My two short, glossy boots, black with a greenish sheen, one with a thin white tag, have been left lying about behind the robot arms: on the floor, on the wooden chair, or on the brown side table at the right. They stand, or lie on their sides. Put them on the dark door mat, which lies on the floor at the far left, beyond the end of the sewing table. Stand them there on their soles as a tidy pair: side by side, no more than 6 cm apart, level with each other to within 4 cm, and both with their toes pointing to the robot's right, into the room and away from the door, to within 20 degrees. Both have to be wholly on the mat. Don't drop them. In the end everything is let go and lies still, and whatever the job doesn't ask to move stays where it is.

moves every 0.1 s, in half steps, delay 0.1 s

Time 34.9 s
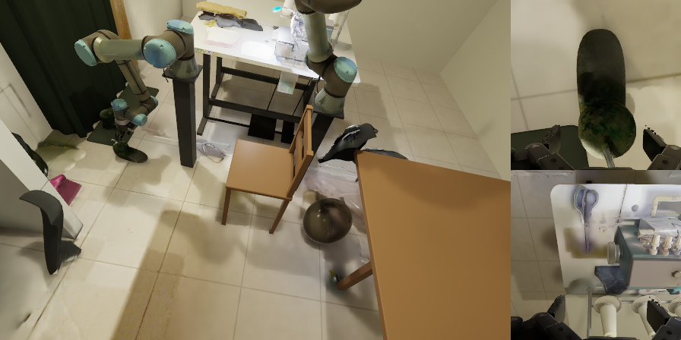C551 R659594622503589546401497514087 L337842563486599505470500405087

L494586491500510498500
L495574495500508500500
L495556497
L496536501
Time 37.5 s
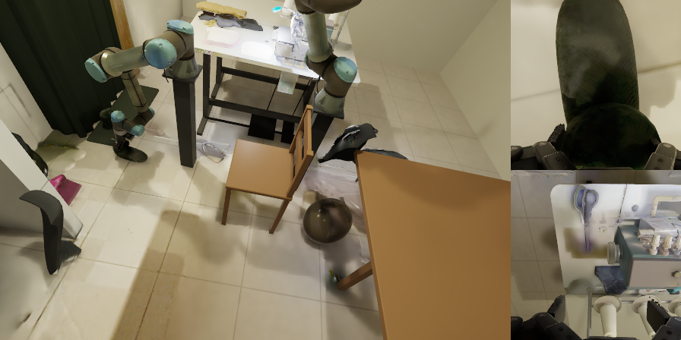C551 R659594622503589546401497514087 L330862565487599505464500407079

L482384512
L448376536500496500490
L420382556500492502490
L392398576500490502490
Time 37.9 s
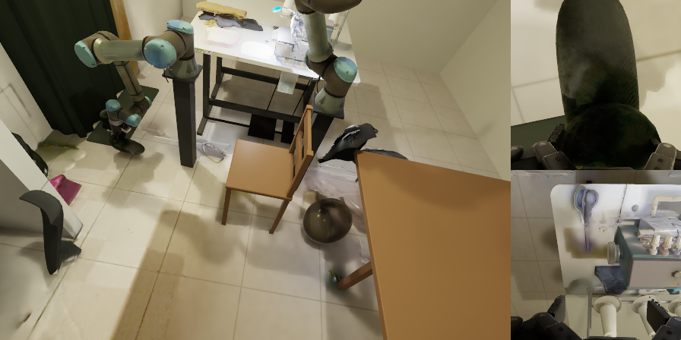C551 R659594622503589546401497514087 L325843568487599505466500406079

L389410581500490500490
L388466587500494500490
L394514588500496500490
L411564582
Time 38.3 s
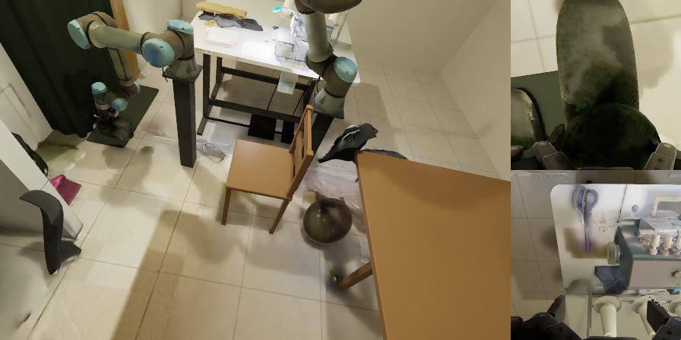C551 R659594622503589546401497514087 L305831583487599504471500404079

L428578573
L448572554
L462554541
L481528518
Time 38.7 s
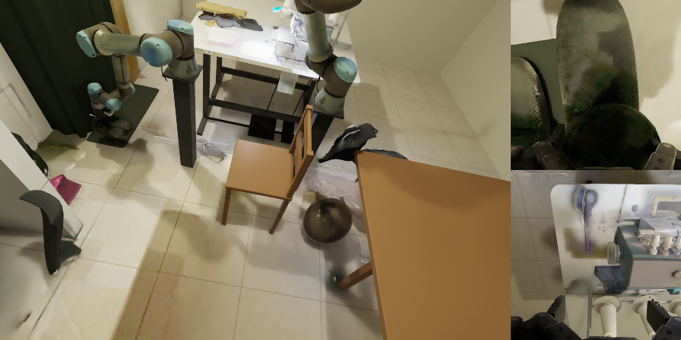C551 R659594622503589546401497514087 L292843595487599504471501404079

L493512508
hold
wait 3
L486518509
L470534521
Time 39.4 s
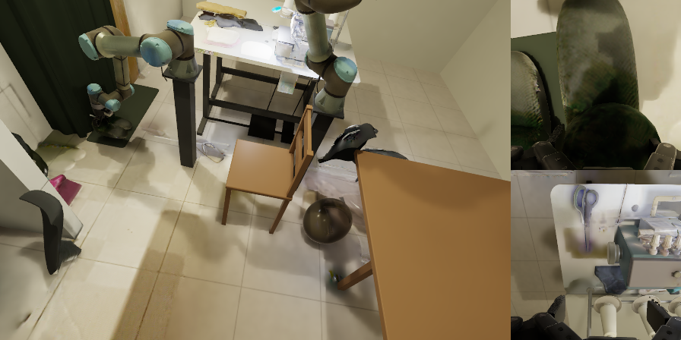C551 R659594622503589546401497514087 L290846597487599504471500404079

L450554535
L442562543
L454560534
L470550523
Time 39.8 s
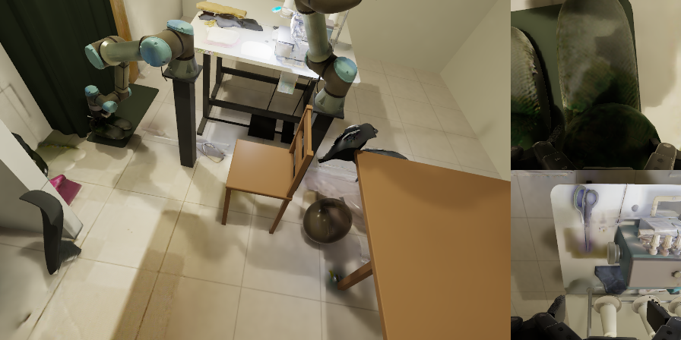C551 R659594622503589546401497514087 L281855603487599504471500404079

L491536508
L497528505
L502514502
L500506502
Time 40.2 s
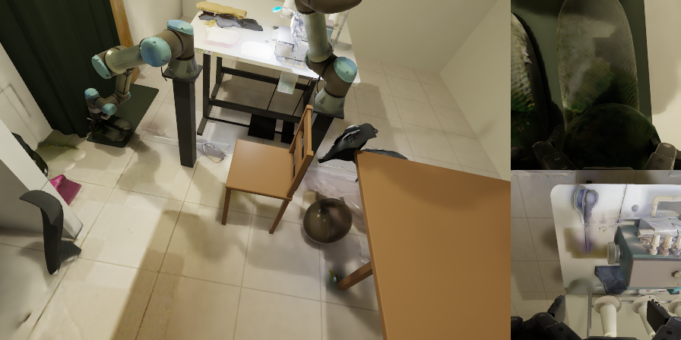C551 R659594622503589546401497514087 L279862605487599504471500404079

hold
hold
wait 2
L500500502502502500514
L500500502502500500508
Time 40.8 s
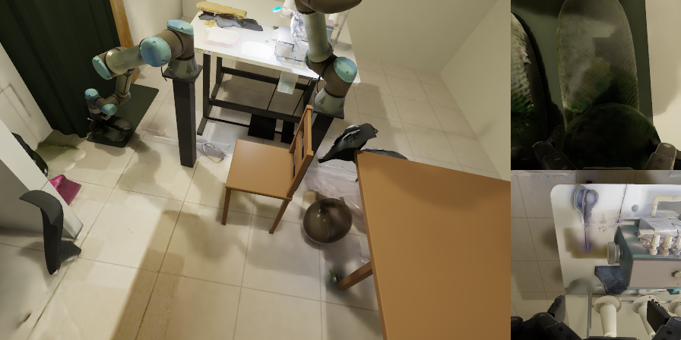C551 R659594622503589546401497514087 L279862605487599504471500404079

L500500500500500500508
hold
hold
hold
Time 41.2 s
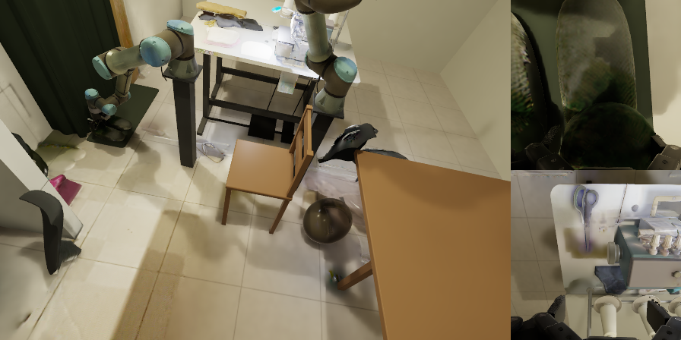C551 R659594622503589546401497514087 L279862605487599504471500404087

L506482501
L512462497
L516432497
L518418496
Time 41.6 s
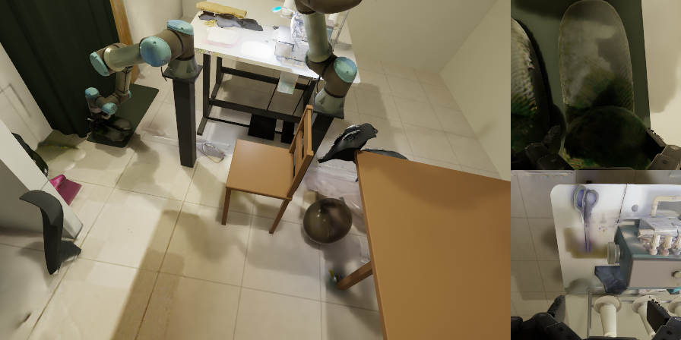C551 R659594622503589546401497514087 L281858604487599504471500404087

L522396495
L523384493
L517400494
L512426497
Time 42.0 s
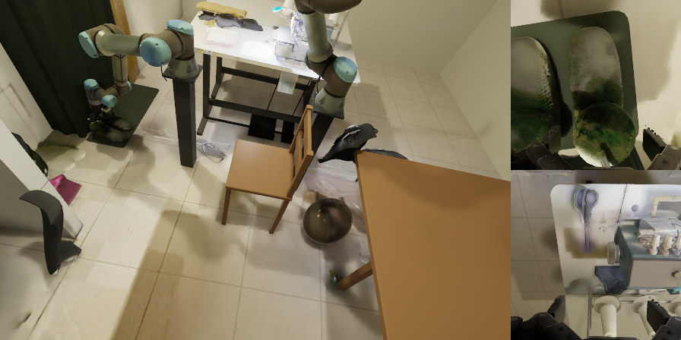C551 R659594622503589546401497514087 L285840603487599504471501404087

L504464499
L500482500
L496498501
hold
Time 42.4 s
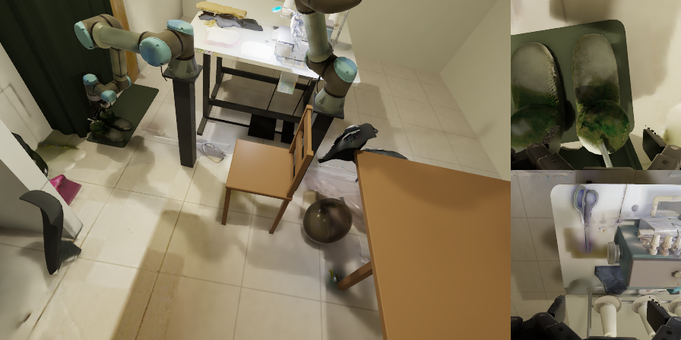C551 R659594622503589546401497514087 L287833603487599504471501404087

hold
hold
hold
hold
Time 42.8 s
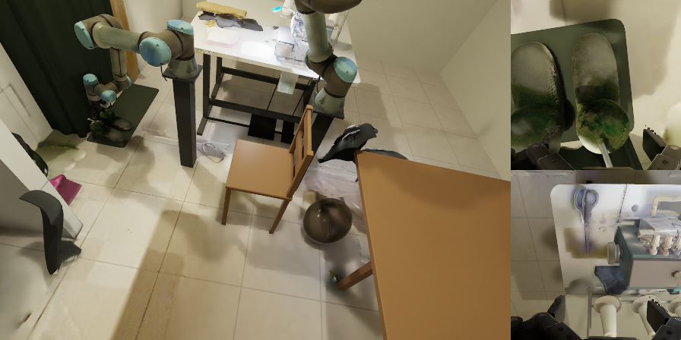C551 R659594622503589546401497514087 L286833603487599504471500404087

hold
hold
hold
hold
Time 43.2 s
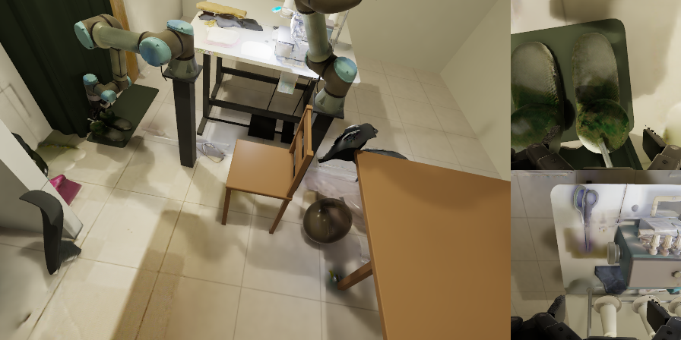C551 R659594622503589546401497514087 L286833603487599504471500404087

hold
hold
hold
hold
